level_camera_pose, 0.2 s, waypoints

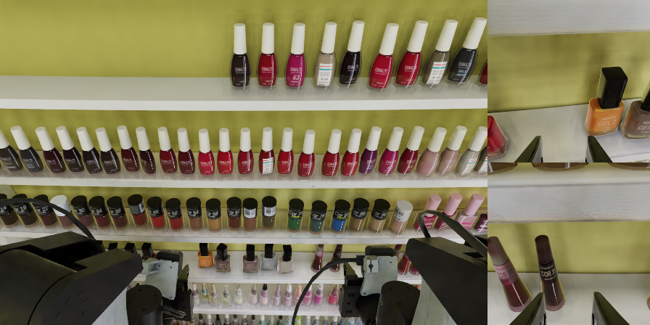R 212 571 370, -2 28 96, 100 1 2, 32. L -139 584 376, 12 27 96, 99 0 -13, 29. Camera 503, -1 63 78, 100 1 0
R553643343498528596600501502032 L465646344512527596599500487029

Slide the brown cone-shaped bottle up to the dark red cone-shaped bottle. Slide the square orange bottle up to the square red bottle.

R551643344502527596600501498033 L468645345508524597600500492030
